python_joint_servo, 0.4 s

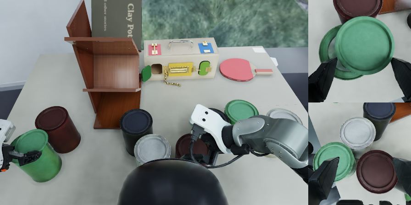R joints -85 -76 40 -19 89 68 24, 270 -59 212, 27 66 -70, 92 -39 -1, 80. L joints -57 112 -59 16 -80 35 -44, 272 378 165, 61 -15 -78, -22 -98 1, 79. Camera 7 7 674, 65 4 -76, 3 -100 -3
right.servo_j([-1.491, -1.333, 0.693, -0.331, 1.554, 1.188, 0.421])
right.gripper.move(0.080)
left.servo_j([-0.993, 1.960, -1.023, 0.281, -1.403, 0.615, -0.761])
left.gripper.move(0.079)

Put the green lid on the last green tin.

right.gripper.move(0.081)
left.servo_j([-0.969, 1.974, -1.053, 0.366, -1.376, 0.549, -0.865])
left.gripper.move(0.074)
